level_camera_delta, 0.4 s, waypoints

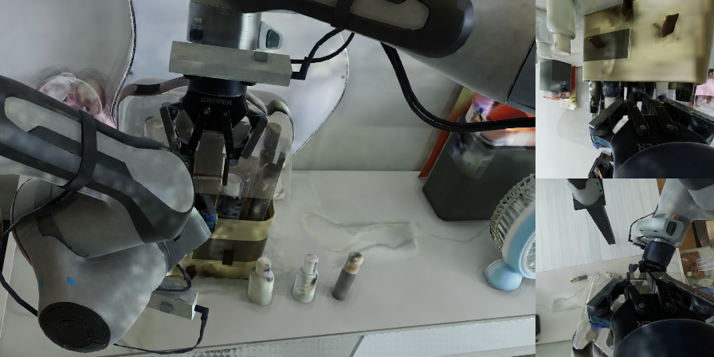R 13 485 534, 4 92 -38, -100 2 -6, 41. L -13 576 594, 24 31 92, -97 7 23, 29. Camera 751, 13 66 74, 98 -19 0

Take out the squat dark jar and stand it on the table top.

R499499504501500502460 L500506416500500500471
